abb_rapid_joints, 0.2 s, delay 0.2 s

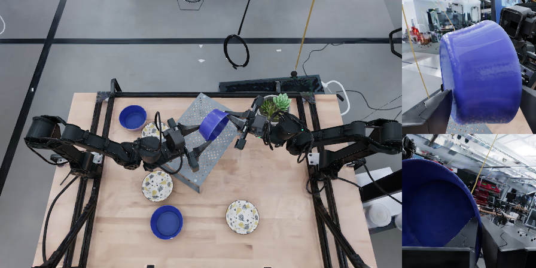R joints -9 78 28 61 7 -19, 110 -73 297, 34 92 21, 87 -39 31, 3. L joints -4 90 47 43 -35 2, 45 2 277, 48 -87 0, -87 -48 0, 57. Camera -300 -5 1033, 42 2 -91, 1 -100 -1
T_ROB_R: MoveAbsJ [-9.4,77.5,28.0,61.4,7.5,-18.9], vmax, fine, tool0;
T_ROB_R: g_MoveTo 2.8;
T_ROB_L: MoveAbsJ [-3.9,90.1,47.4,43.3,-35.0,2.4], vmax, fine, tool0;
T_ROB_L: g_MoveTo 56.7;

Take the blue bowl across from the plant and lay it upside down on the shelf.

T_ROB_R: MoveAbsJ [-8.8,74.0,24.5,61.4,7.7,-18.9], vmax, fine, tool0;
T_ROB_R: g_MoveTo 31.3;
T_ROB_L: g_MoveTo 15.9;
